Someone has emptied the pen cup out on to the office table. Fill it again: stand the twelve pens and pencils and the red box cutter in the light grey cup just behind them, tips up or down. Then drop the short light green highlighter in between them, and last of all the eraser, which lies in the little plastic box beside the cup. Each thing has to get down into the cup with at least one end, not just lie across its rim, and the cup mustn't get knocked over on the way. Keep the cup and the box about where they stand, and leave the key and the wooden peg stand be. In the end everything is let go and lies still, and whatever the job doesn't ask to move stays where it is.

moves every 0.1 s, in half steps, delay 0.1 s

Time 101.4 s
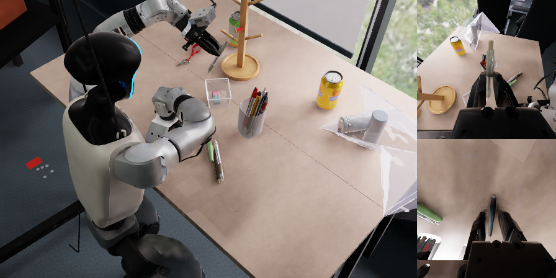C550 R475765469504599512409499542019e496705428 L508708492577551461455500411010e436693491

R498502496499502502487
R498488496499502502488
R497472498499500502491
R501456498500508507492
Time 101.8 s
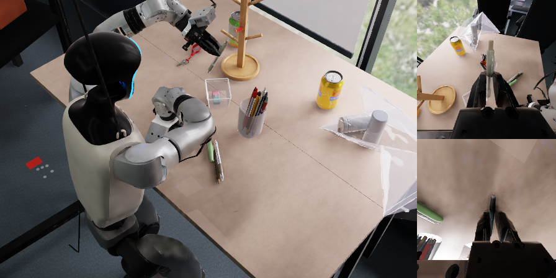C550 R475765469505599511409500542008e496704427 L508708492577551461455500411010e436693491

R502446497500514513492
R508444493501526521492
R506444495503532525492
R510446493505538529492
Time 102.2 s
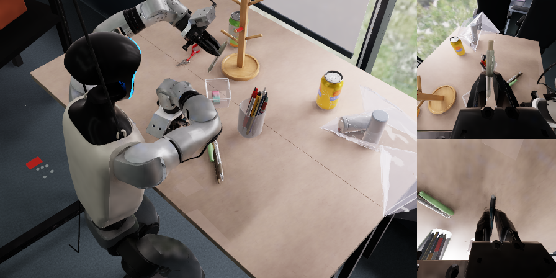C550 R478757468500599511414494551008e500701425 L508708492577551461455500411010e436693491

R512448494505538529492
R516450492504538531492
R516452492504538531492
R520452493504538531492
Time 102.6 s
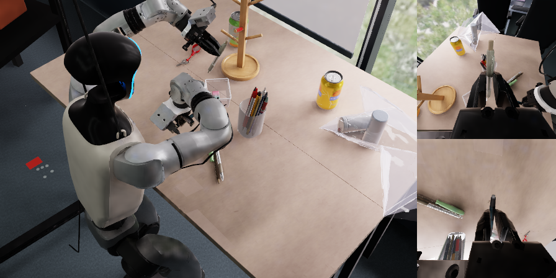C550 R482749467487598515430480569008e506699418 L508708492577551461455500411010e436693491

R522452491504538531492
R523452493504538531492
R526454492504538531492
R528456494505538529492
